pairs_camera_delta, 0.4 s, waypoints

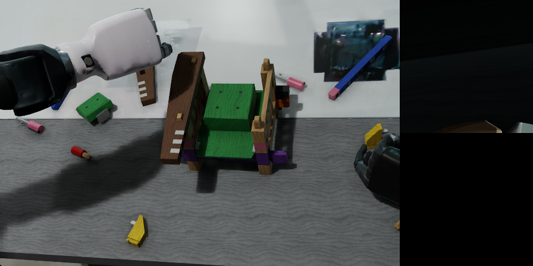R 267 22 818, -3 -61 79, -100 8 2, 33, tips 2 87 173, 5 142 186, -7 91 119, -28 92 121, -46 95 119. L -83 -125 828, 7 -12 99, 98 -20 -9, 46, tips 14 97 165, 16 165 170, 22 103 108, 41 105 108, 58 110 105. Camera 720, -19 -61 -77

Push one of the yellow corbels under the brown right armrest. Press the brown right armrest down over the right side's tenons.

R: position x=-5 y=-16 z=-20 rotation rx=+2.6 ry=+7.0 rz=+9.9 grip=-3 thumb thumb_x=+0 thumb_y=+0 thumb_z=+0 | L: position x=-20 y=-24 z=+113 rotation rx=-2.6 ry=-8.3 rz=-10.7 grip=+6 thumb thumb_x=+0 thumb_y=+1 thumb_z=+0 index index_x=+0 index_y=+0 index_z=+0
